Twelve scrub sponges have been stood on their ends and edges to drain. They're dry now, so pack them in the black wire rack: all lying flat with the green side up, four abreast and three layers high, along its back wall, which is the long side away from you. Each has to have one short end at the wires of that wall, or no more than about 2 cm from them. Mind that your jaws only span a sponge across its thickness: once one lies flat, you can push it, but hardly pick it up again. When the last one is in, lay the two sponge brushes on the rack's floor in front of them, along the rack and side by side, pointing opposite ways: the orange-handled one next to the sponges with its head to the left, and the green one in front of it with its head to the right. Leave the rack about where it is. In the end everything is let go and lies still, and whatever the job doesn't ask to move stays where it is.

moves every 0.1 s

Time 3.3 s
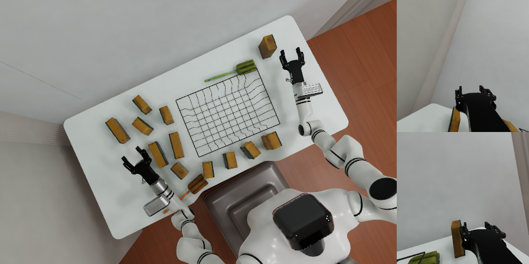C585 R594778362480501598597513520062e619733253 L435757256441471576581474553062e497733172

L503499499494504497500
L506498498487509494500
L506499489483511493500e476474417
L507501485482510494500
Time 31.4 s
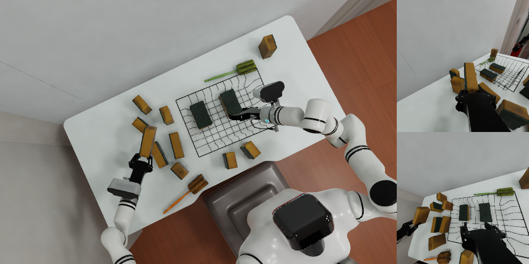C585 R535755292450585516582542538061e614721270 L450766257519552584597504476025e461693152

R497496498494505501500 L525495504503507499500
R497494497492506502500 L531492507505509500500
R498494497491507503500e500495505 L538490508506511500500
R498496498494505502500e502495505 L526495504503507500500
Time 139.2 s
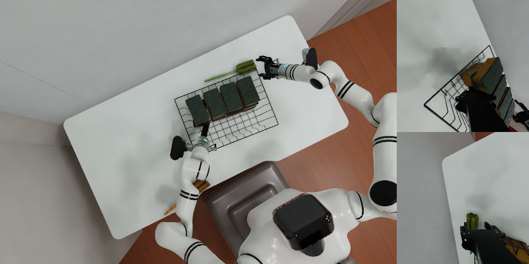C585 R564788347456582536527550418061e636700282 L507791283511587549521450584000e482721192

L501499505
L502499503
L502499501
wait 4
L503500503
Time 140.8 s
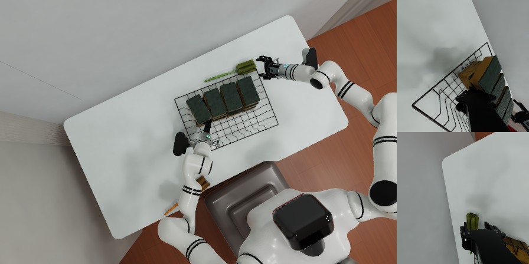C585 R564788347456582536527550418061e635700282 L510791286512586549521450584000e484721195

hold
R494511505 L503491492
R488523509 L507482483
R483524507 L502476481498497500534
R482521504 L497473483496494500534
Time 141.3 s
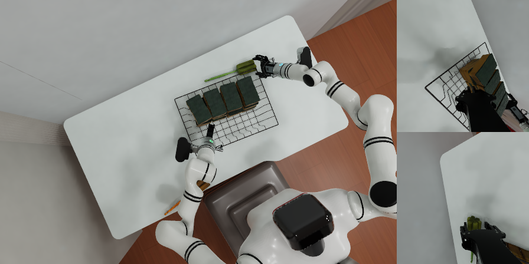C585 R562796351457582536527551418061e627705281 L512783281511587548517451585019e482720193

R486515503 L492480478494491500524
R489512501 L489490469492488499506
R492507501 L489497473494490499500
R495503500499500501494 L489499473495492499500
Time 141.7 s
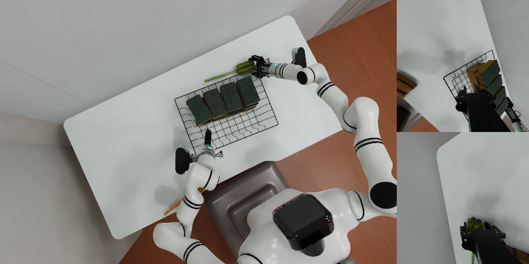C585 R559800352456582536527550418060e619708280 L509779271506591542503458591033e481720192

R496499500500500501494 L487499468493490499500
R498499499500500500488 L486499464492489499500
R500500500500500500488 L492500479496494500500
R502500501500500500488 L491501478496494500500
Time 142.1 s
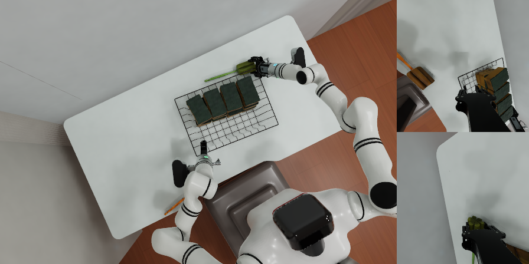C585 R558800352456582536527550418046e618708280 L505778260503594535491465593033e479720188

R500500500500500500488 L489500470495491499500
R500500499500500500488 L486501463493490499500
R501500500500500499489 L490502475495493499500
R501500501500500500493 L490502475496493499500
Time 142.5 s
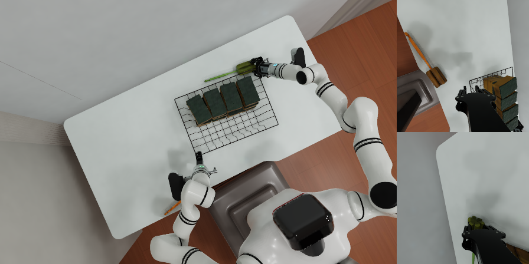C585 R558800352456582536527550418034e619708280 L501778248501596529479472594033e478721183

L489502468495491499500
L487504462493490499500
L491502475495493499500
R500500499500500500506 L491503475495493499500
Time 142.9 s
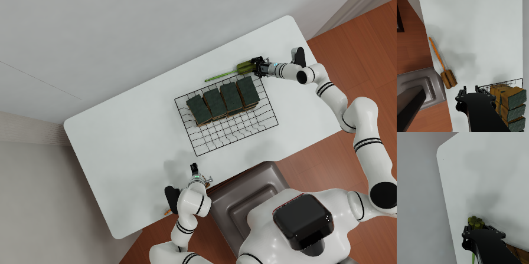C585 R558800352456582536527550418034e619708280 L497779237500598522468479592033e478721176

L489504469494491499500
L487506462493489499500e492495478
L492504475496493499500e491493485
R509497503 L490505476495493500500
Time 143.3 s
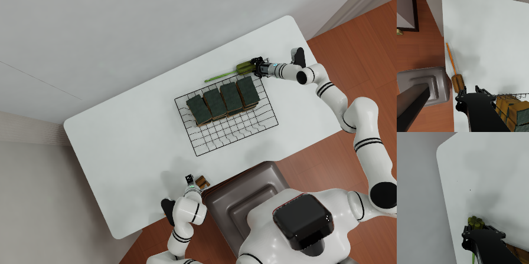C585 R558800352456582536527550418034e620708280 L493780225499599515456486589033e476720169

R517493505 L489507470494490499500
R520492506 L489508466493489499500
R527494506500503500500 L490514470492488498500
R533495505500505500500 L492519475492487498500e498497488
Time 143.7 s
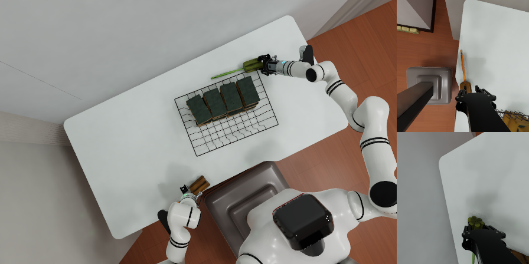C585 R567797353456582537525550417034e627707281 L489785214499600505442496581033e476720163

R532498504500504499500 L494516481493489499500e497496492
R532499504500504499500 L496507491497496500500
R534499502500505500500 L499502498
R535499503500505500500
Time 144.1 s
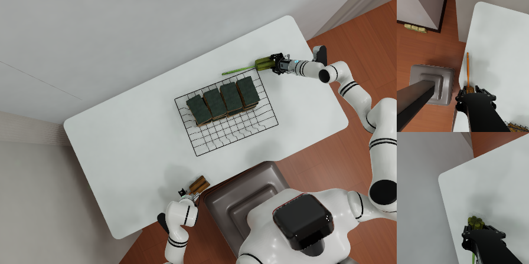C585 R580797355459582539520550416033e637706279 L488788211500600501437499577033e476720162

R536500502500506500500
R536499501500507500500
R533500501500506500500
R534501501500505500500 Le495495500
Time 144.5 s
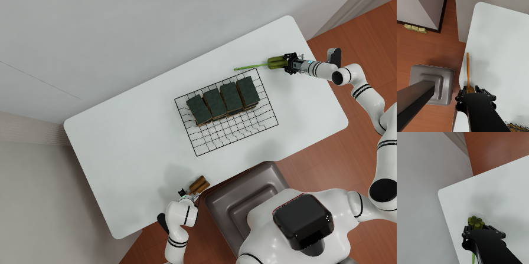C585 R593796355462582543513550415033e645705276 L488788210500600501437499577033e476719162

R535501500500506500500 Le495495500
R532502499500506500500
R531502500500505500500
R534503500500506500500
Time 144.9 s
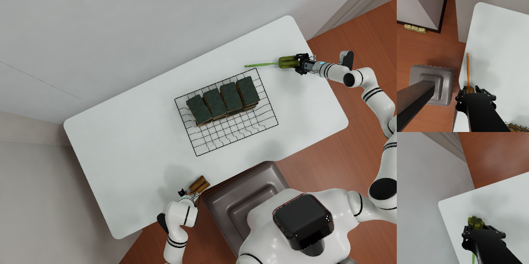C585 R606797355466582546506551414033e651705273 L488788210500600501437499577033e475719161

R529503499499506500500
R522506499499503500500
R518508500
R511508497499502501529
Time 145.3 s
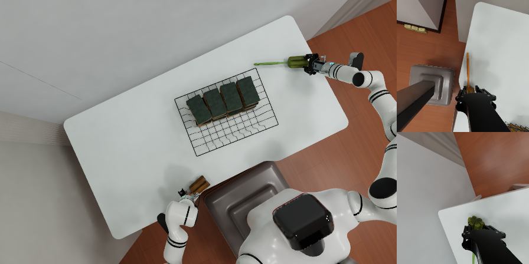C585 R616799356468582547503550414038e653706270 L488788210500600501437499577033e475718161

R502504497499502501528
R497500499500500500519
R498501499500500500505
hold
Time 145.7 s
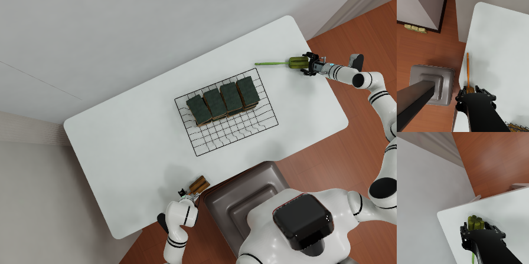C585 R616800355468582547502550413061e655706270 L488788210500600501437499577033e474718161

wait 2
R504487493
R509475486
R513479491505502494494
R506489496506503494494
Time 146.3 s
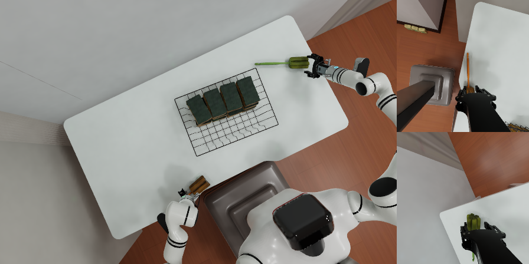C585 R618793351471582550499552414058e661701267 L488788210500600501437499577033e474718161

R492490495508500494488
R495491499508503495488
R483491497507502491488
R474491496506507490488
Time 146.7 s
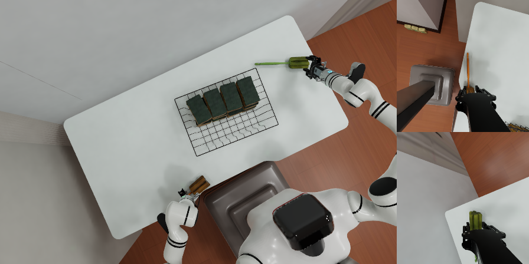C585 R614789350484579560498560420042e661703266 L488788210500600501437499577033e474718161

R469492495505504493489
R471495496499502495494 Le496496500
R477497498495502495500 Le496496500
R475495500494501497500 L498499500
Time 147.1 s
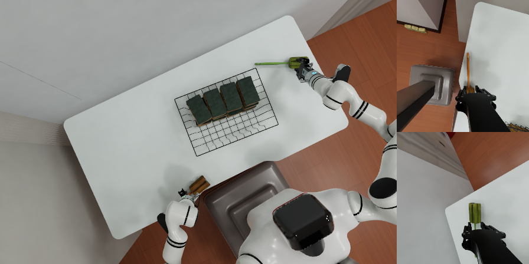C585 R604788349493581558500558419035e651708271 L488788210500600501437499577033e474718161

R481497499495501498500
R484497500496501498500
R489498500497500498500
R491499501496499499500
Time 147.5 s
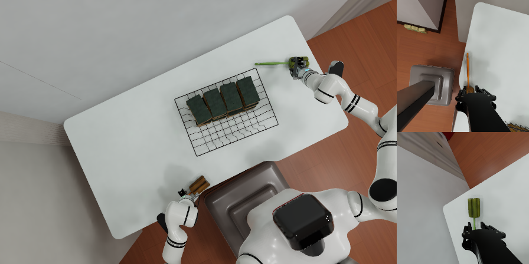C585 R599787349496585553501553415035e644706276 L488788210500600501437499577033e473717161

R493502500494500498500
R491501501494500498500
R488500501494499499500
R490500501493500499500
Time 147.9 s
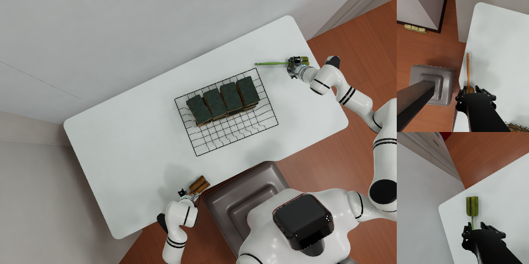C585 R597788349498590544502544410035e639704279 L488788210500600501437499577033e473717161

R493499501496501499500
R494498501
R498500500
hold
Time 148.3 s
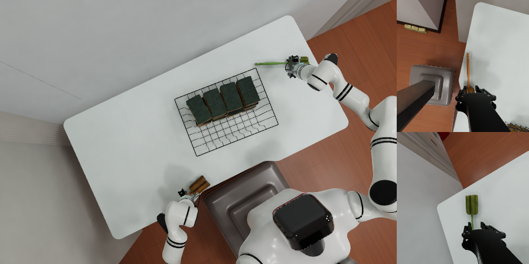C585 R596788349499591542502542409035e636703281 L488788210500600501437499577033e474717161

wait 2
L499515500500501500500
L499529499500502500500
L500529498
L500525499500500499500
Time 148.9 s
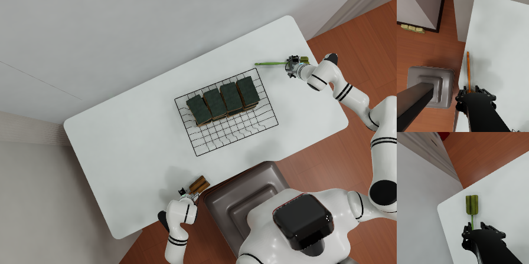C585 R596788349499591542502542409035e636703281 L487798210500600501439499579033e476719159

L500520500
L501517500
L501509500500500500467
L501503500500500500467
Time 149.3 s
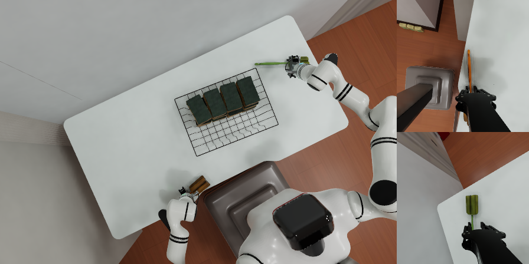C585 R596788349499591542502542409035e636703281 L487803210500600501439499579013e477721158

L500500500500500500480
L501500500500500500495
hold
hold
L497493505499508502496
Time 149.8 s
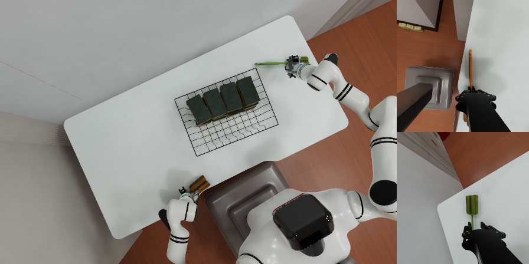C585 R596788349499591542502542409035e636703281 L488803210500600500440499580005e477720159

L494486511499516503497
L491483518501520504497
L490484517501520505497
L491485517500519505497
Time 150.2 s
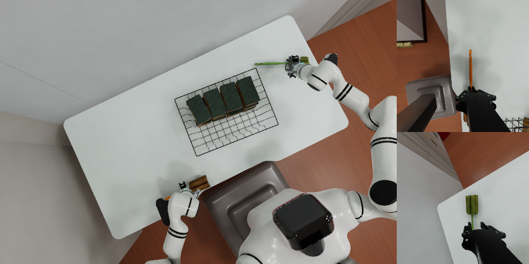C585 R596788349499591542502542409035e636703281 L485797217494600501465497594004e472717166

L492485518500519505497
L493486519500519505497
L494486519500519504497
L495487520500519504497
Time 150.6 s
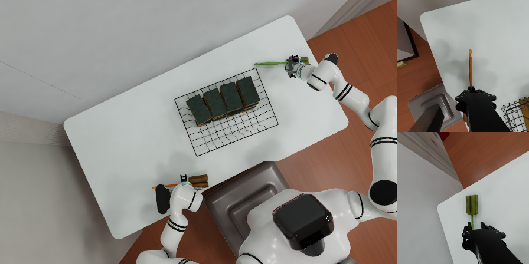C585 R596788349499591542502542409035e636703281 L483791224489599504493496600004e469713174

L495488519500519505497
L497488519501519505497
L498488519501519505497
L500488519500519504497
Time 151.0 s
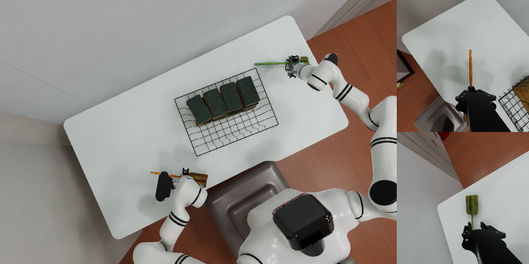C585 R596788349499591542502543409035e636703281 L482787231484599507521496598004e467709181

L502488520500520504497
L503489520501519504497
L505489520501519504497
L507489520501519504497
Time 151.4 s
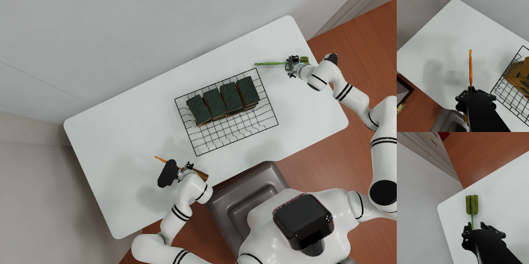C585 R596788349499591542502543409035e636703281 L484783239482598512549498587004e466705188

L508489520501519504497
L509490519501519504497
L510490519501519504497
L512490519500519504497
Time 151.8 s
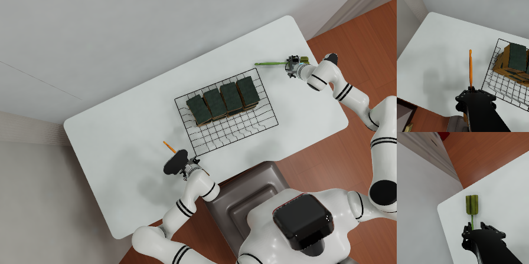C585 R596788349499591542502543410035e636703281 L488779246480596518571501570004e467701194

L514490519500520504497
L515491519501520504497
L516491518501519504497
L517492518501519504497
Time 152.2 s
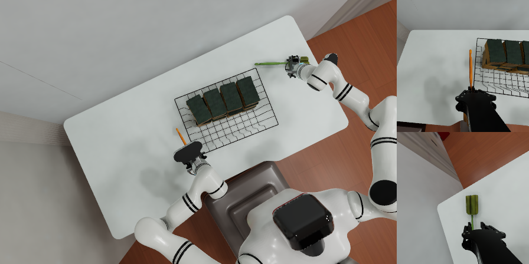C585 R596788349499591542502543410035e636703281 L493775253480595524588506547004e469698201

L517492518501520504497
L517493518500519504497
L517493518500519504497
L519493517501519503497
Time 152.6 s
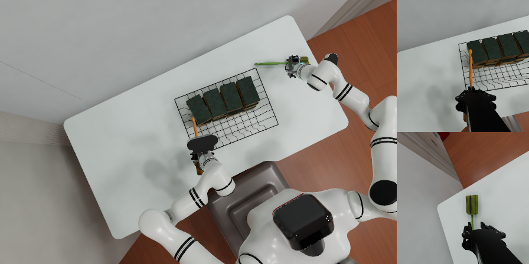C585 R596788349499591542502543410035e636703281 L500773260482594529597512520004e471695207

L518494516501519503497
L518495516500519504497e506488514
L518496517500519504497e507488514
L518495518501520504497
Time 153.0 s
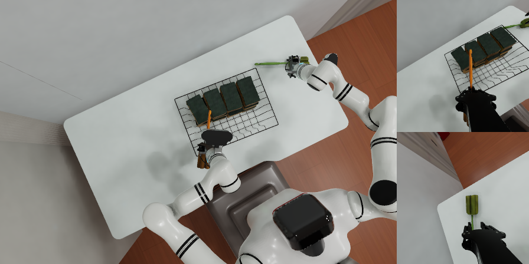C585 R596788349499591542502543410035e636703281 L507771266486593534598518492004e474691211

L517497516501519504497
L516499515500519503497
L516499515500519503497
L515500515501518504497
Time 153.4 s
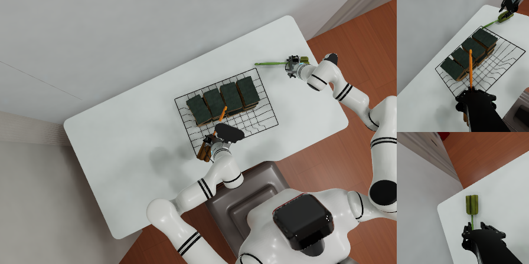C585 R596788349499591542502543410035e636703281 L513771272491592537590524464004e476688214

L515501515501519504497
L514503515500519503497
L512504514500518503497
L511506512500518504497
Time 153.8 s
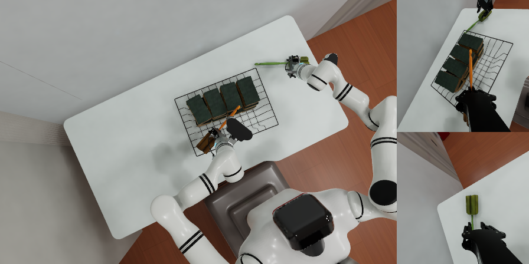C585 R596788349499591542502543410035e636703281 L518772278496592539575529440004e478687217

L511507512500519504497
L508503507500511501497
L506504506501509501497
L505506507501512502497
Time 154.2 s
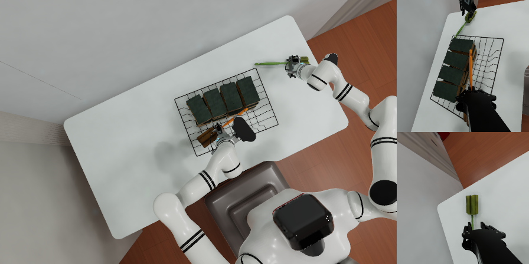C585 R596788349499591542502543410035e636703281 L521775281500592540560532427004e479687218

L505506506500511502497
L503503503500505501497
L503503503500505501497
L503505504500508501497
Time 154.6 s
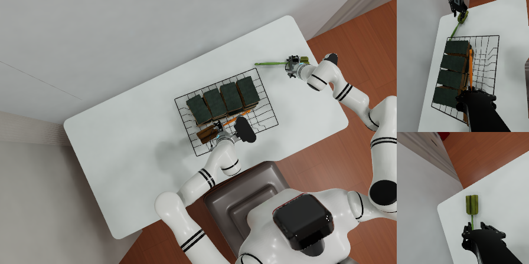C585 R596788349499591542502543410035e636703281 L522777282503592540551533421004e479687218

L504506503500508501497
L504506503500508501497
L503505502500506501497
L502502502
